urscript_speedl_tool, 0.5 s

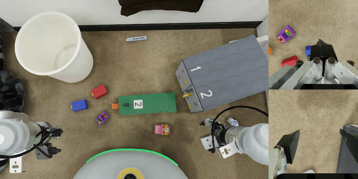R 236 764 -33, -18 98 6, -36 -12 93, 68. L -329 670 -30, 0 100 1, -100 0 -6, 0. Camera 860, -7 98 19, 100 7 0

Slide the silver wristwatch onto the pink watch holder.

speedl(in_tool([-0.220, -0.046, -0.022, 0.15, -0.55, -0.55]), a=5) # right
rq_move(80) # right
speedl(in_tool([0.000, 0.000, 0.000, 0.00, 0.00, 0.00]), a=5) # left
rq_move(255) # left
